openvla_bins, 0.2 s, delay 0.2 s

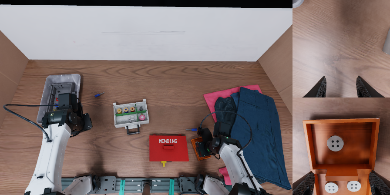R 294 266 817, -8 35 93, 97 -19 15, 58. L -287 133 725, -6 26 96, 93 -32 15, 32. Camera 876, 1 -45 -89

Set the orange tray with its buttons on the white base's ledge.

128 128 128 128 128 128 163 128 128 128 128 128 128 91
